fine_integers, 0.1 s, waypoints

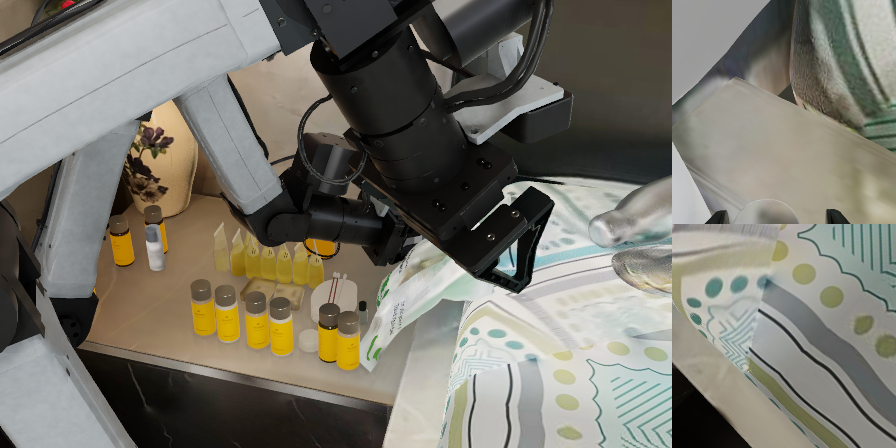R 276 -185 315, 51 2 -86, 3 -100 0, 98. L 496 152 63, 92 -12 -37, -15 -99 -3, 30. Camera -34 -539 615, 42 74 -53, 87 -49 0
27573,-18536,31496,-30151,-441,-8344,9804,49609,15195,6279,25421,-2193,17372,3022

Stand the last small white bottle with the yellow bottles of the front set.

27588,-18528,31526,-30147,-456,-8368,9820,49628,15349,6341,25492,-1915,17544,904
